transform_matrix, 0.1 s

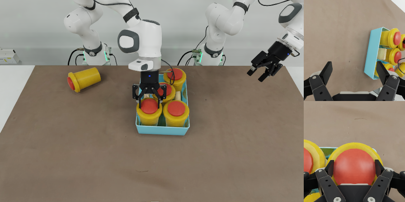R 596 -24 166, 56 0 -83, -1 -100 -1, 76. L 494 427 246, 32 -50 -81, 12 -82 56, 88. Camera 1077 -23 868, -59 1 -81, 0 100 1
right matrix: 0.828 -0.014 0.560 0.596 -0.014 -1.000 -0.003 -0.024 0.560 -0.005 -0.829 0.166; gripper: 0.076
left matrix: 0.940 0.123 0.319 0.494 0.277 -0.822 -0.498 0.427 0.201 0.557 -0.806 0.246; gripper: 0.088

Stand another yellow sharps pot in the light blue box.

right matrix: 0.824 -0.038 0.566 0.598 -0.039 -0.999 -0.010 -0.020 0.566 -0.014 -0.825 0.163; gripper: 0.035
